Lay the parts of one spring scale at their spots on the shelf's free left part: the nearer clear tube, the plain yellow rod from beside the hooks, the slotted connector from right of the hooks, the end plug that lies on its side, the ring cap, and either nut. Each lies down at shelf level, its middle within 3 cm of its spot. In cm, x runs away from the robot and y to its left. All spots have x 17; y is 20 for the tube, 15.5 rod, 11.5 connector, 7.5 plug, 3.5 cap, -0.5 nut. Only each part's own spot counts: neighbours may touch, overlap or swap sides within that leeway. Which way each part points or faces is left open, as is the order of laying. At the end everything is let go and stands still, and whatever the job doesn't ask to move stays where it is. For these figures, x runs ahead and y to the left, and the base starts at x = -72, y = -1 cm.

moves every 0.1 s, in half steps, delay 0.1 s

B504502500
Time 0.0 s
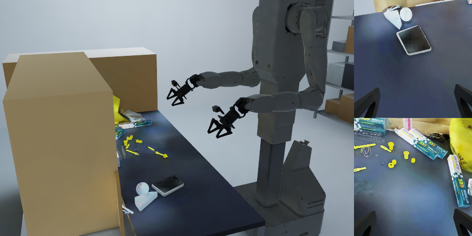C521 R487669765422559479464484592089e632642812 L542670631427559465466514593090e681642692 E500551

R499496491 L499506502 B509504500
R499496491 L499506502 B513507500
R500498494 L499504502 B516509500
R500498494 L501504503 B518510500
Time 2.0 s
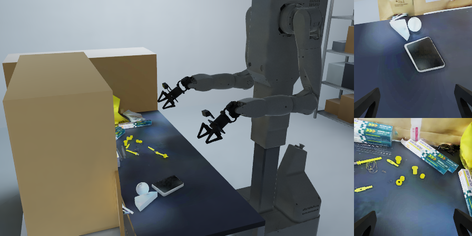C521 R472669749422559479464484592089e617642795 L527670614427559465466514593090e667642676 E500551

B518510500
B518510500
B518510500
B518510500
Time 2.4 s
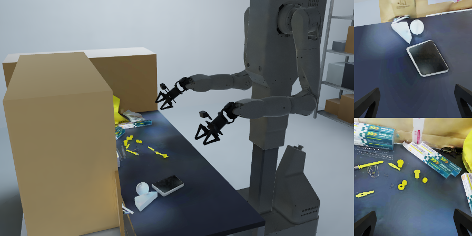C521 R469669745422559479464484592089e614642792 L524670611427559465466514593090e663642672 E500551

B518510500
B518510500
B518510500
B518510500
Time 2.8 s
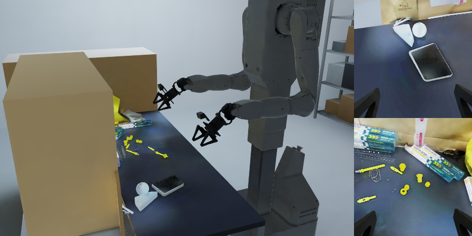C521 R465669741422559479464484592089e610642787 L520670606427559465466514593090e660642668 E500551

B518510500
B518510500
B518510500
B518510500
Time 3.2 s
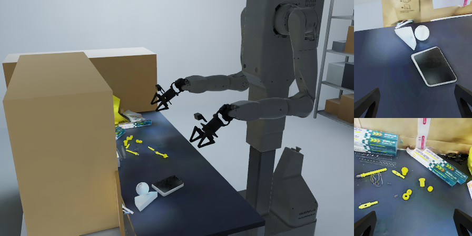C521 R462669737422559479464484592089e607642784 L517670603427559465466514593090e656642664 E500551

B518510500
B518510500
B518510500
B518510500
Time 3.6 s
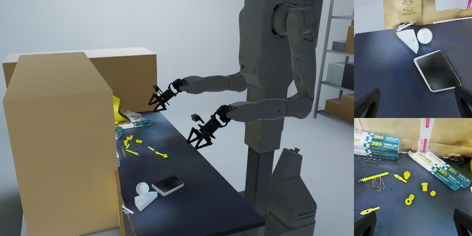C521 R459669733422559479464484592089e604642780 L513670599427559465466514593090e653642660 E500551

B518510500
B518510500
B518510500
B518510500
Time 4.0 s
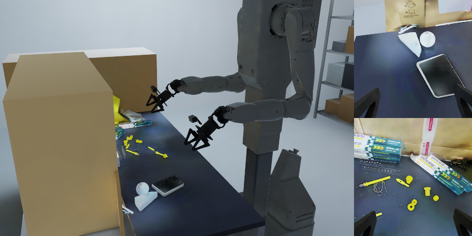C521 R455669729422559479464484592089e600642776 L510670595427559465466514593090e650642657 E500551

B518510500
B518510500
B518509500
B518509500
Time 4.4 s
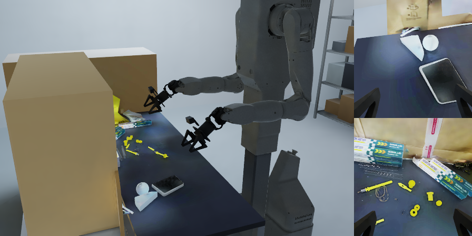C521 R452669726422559479464484592089e597642773 L507670592427559465466514593090e647642653 E500551

B518510500
B518510500
B518510500
B518510500
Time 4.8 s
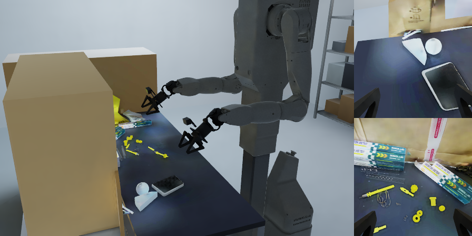C521 R449669722422559479464484592089e594642769 L504670588427559465466514593090e643642650 E500551

B518510500
B518510500
B518510500
B518510500
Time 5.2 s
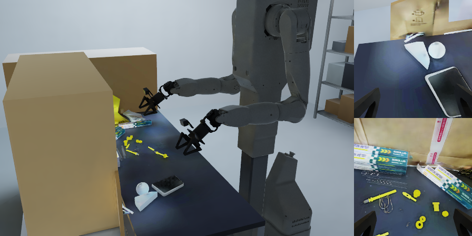C521 R445669718422559479464484592089e590642765 L500670584427559465466514593090e640642645 E500551

B518510500
B518510500
B518510500
B518510500
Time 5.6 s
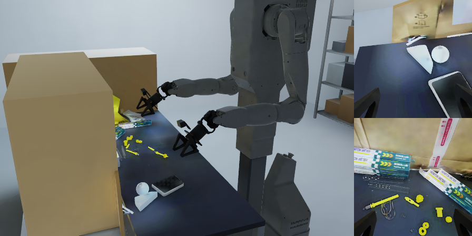C521 R442669714422559479464484592089e587642761 L497670580427559465466514593090e636642641 E500551

B518510500
B518510500
B518510500
B518510500
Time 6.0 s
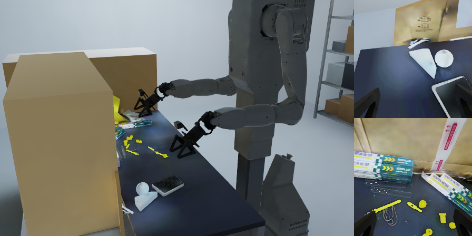C521 R439669711422559479464484592089e584642758 L494670577427559465466514593090e633642638 E500551

B518510500
B518510500
B518510500
B518510500
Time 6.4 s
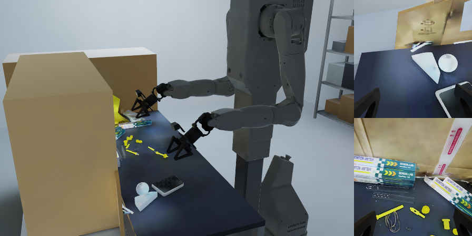C521 R435669707422559479464484592089e580642753 L490670572427559465466514593090e630642634 E500551

B518510500
B518510500
B518510500
B518510500
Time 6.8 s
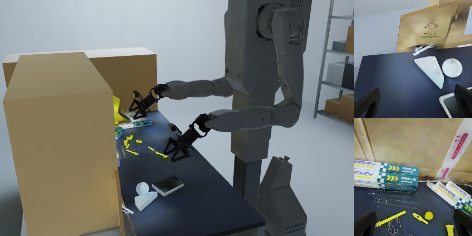C521 R432669703422559479464484592089e577642750 L487670569427559465466514593090e627642631 E500551

B518510500
B518509500
B518509500
B518510500
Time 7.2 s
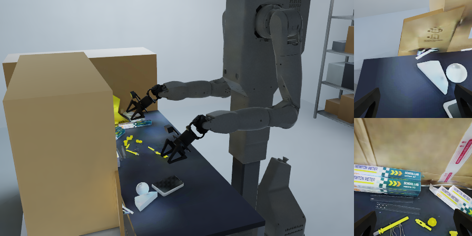C521 R429669699422559479464484592089e574642746 L483670565427559465466514593090e623642626 E500551

B518510500
B518510500
B518510500
B518510500
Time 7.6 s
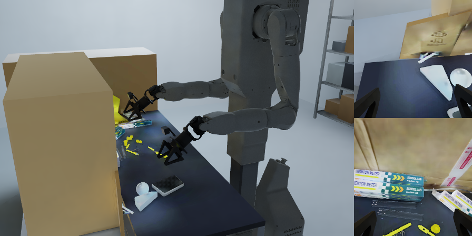C521 R425669695422559479464484592089e570642742 L480670561427559465466514593090e620642623 E500551

B518510500
B518510500
B518510500
B518510500
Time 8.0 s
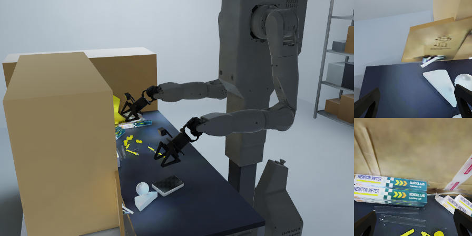C521 R422669692422559479464484592089e567642738 L477670557427559465466514593090e616642619 E500551

B518510500
B518510500
B514507500
B510505500
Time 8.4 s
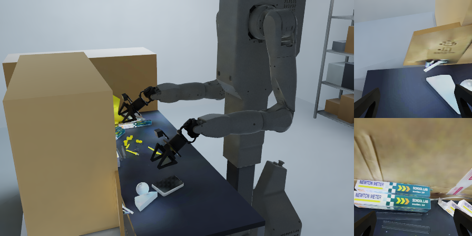C521 R419669688422559479464484592089e564642735 L473670553427559465466514593090e613642616 E500551

B505503500
hold
hold
hold
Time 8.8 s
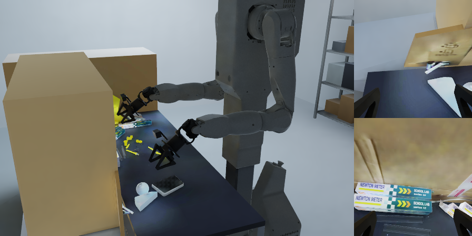C521 R418669687422559479464484592089e563642735 L473670553427559465466514593090e612642614 E500551

R498500516506490496460
R497500535514480491460
R492514553525470486460
R484524562529464486480
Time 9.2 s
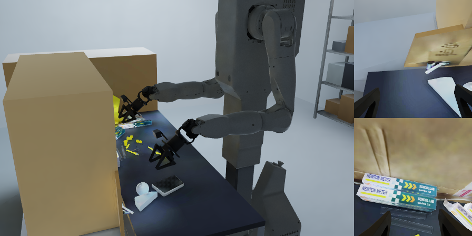C521 R419671688428564474453482586047e559641742 L473670553427559465466514593090e612642614 E500551

R486542546533454481500e406450628
R494562532540444475500e387436627
R494572532546436471500e363418622
R492578536552428467500e342404609
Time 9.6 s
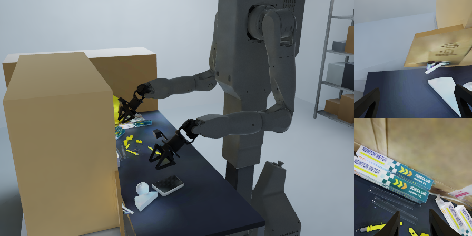C521 R419677693441575469432475569033e547634759 L473670553427559465466514593090e612642614 E500551

R488582540559420465500e327394588
R482584551564416463500e319390559
R478584556564414463500e324396526
R479588558567412462500e331406493
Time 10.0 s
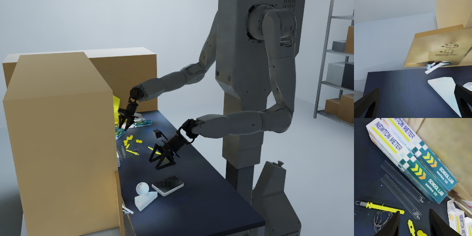C521 R420689692466589470409476534033e527624768 L473670553427559465466514593090e612642614 E500551

R481594559567414462500e342418465
R486600557568414460500e355430438
R483600560564420463500e370444420
R479596558561426466500e387456405
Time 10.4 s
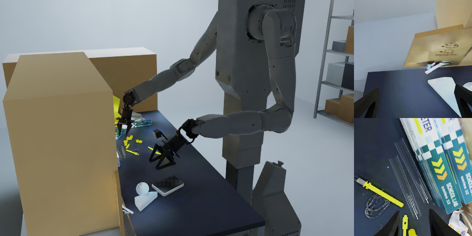C521 R421699692483596479401484504033e514618765 L473670553427559465466514593090e612642614 E500551

R475584550549442474500e412470409
R477570536535460482500e438482419
R478540522521478491500e462490444
R483504500505494498500
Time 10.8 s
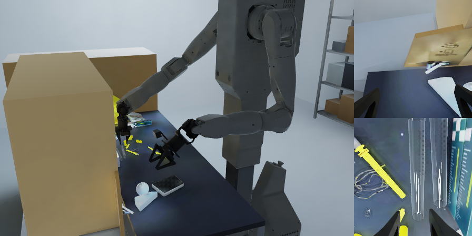C521 R419715699500600502404500473033e503614754 L473670553427559465466514593090e612642614 E500551

R493490486
R497498503
R500500504
hold
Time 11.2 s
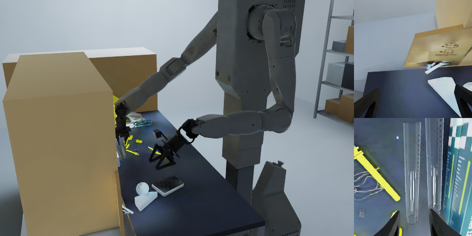C521 R418713697499600500404499473033e501614751 L473670553427559465466514593090e612642614 E500551

hold
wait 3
R504508501500502500500
R510514502
R508518501
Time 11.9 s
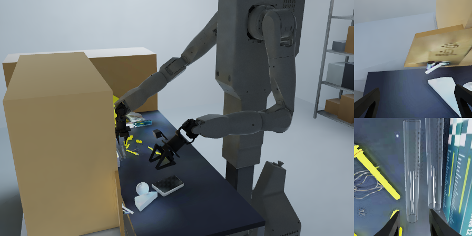C521 R418713698499600500404500473033e501614751 L473670553427559465466514593090e612642614 E500551

R508524501
R504526501
R503526497
R501522492500500500489
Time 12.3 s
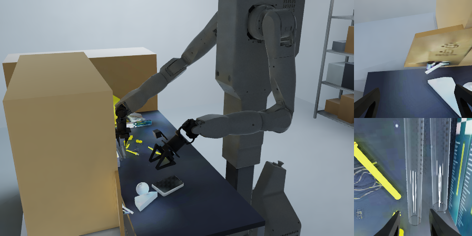C521 R418717700499600501403500474033e502615750 L473670553427559465466514593090e612642614 E500551

R499518491500500500489
R498516495499500502494
R500516496
R501510498
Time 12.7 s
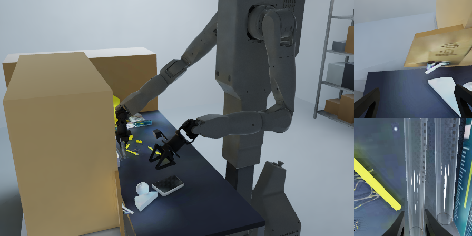C521 R419721700499600500403500475022e502616748 L473670553427559465466514593090e612642614 E500551

R501508498
R501504496500500500488
R501504496500500500488
R501502498500500500492
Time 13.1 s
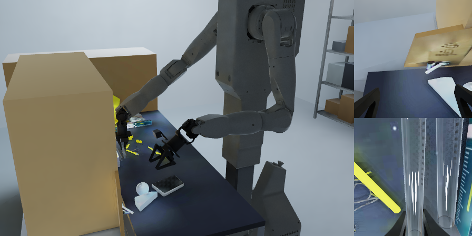C521 R419722700500600500403500475018e502616747 L473670553427559465466514593090e612642614 E500551

R501502498500500500493
R501502498500498500493
R501486498
R501470498
R499448497
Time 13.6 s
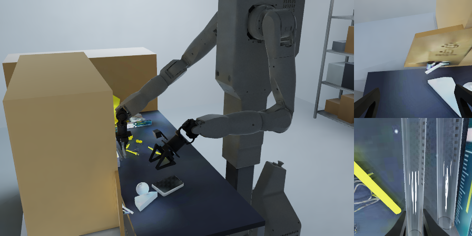C521 R420720697500600499404500473018e502616749 L473670553427559465466514593090e612642614 E500551

R498438506
R496460511
R494484510
R499500508
